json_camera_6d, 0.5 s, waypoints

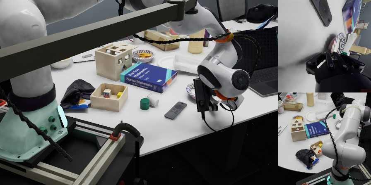R 303 30 1233, -10 21 97, -7 -98 20, 15. Camera 666, 0 -86 -50
{"arm": {"position": [0.303, 0.030, 1.233], "rotation": [-0.992, 0.046, -0.116, -0.068, -0.977, 0.202], "gripper": 0.015}}

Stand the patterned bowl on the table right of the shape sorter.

{"arm": {"position": [0.305, 0.025, 1.210], "rotation": [-0.992, 0.046, -0.116, -0.068, -0.977, 0.202], "gripper": 0.022}}
